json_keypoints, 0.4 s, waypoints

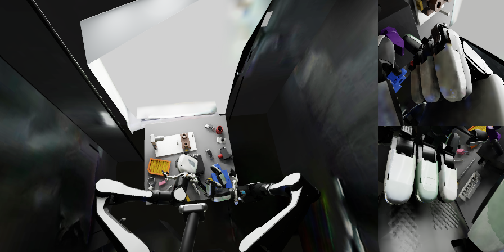R 317 -58 147, 74 53 -41, 55 -83 -6, 69, tips 45 116 73, 50 24 82, 23 78 2, 36 76 -13, 48 75 -28. L 370 35 79, 15 -28 -95, 94 -26 23, 12, tips 30 -94 63, 34 -60 68, 9 -85 -1, 27 -83 -16, 40 -82 -29. Camera 74 8 1189, 43 0 -90, -4 -100 -2
{"right": {"points": [227.7, -120.8, 196.4, 292.3, -20.6, 149.7, 341.8, -94.6, 144.5], "thumb": [45.2, 116.1, 72.7], "index": [50.2, 23.9, 81.6], "middle": [22.7, 77.7, 1.6], "ring": [36.1, 75.7, -13.4], "little": [48.4, 74.8, -28.5]}, "left": {"points": [351.0, 69.0, 192.2, 384.3, 30.8, 82.3, 354.7, 38.9, 75.1], "thumb": [29.7, -93.9, 62.6], "index": [33.9, -59.6, 67.8], "middle": [9.4, -85.1, -1.2], "ring": [26.6, -82.7, -16.3], "little": [39.6, -81.6, -28.6]}}

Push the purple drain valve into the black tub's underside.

{"right": {"points": [228.0, -120.9, 196.2, 291.0, -18.4, 149.6, 343.6, -97.2, 144.0], "thumb": [45.3, 115.5, 72.7], "index": [50.3, 24.5, 81.5]}, "left": {"points": [352.3, 70.3, 192.5, 381.4, 34.6, 81.2, 362.7, 39.8, 76.5], "thumb": [29.8, -94.3, 62.7], "index": [33.9, -59.5, 67.8]}}
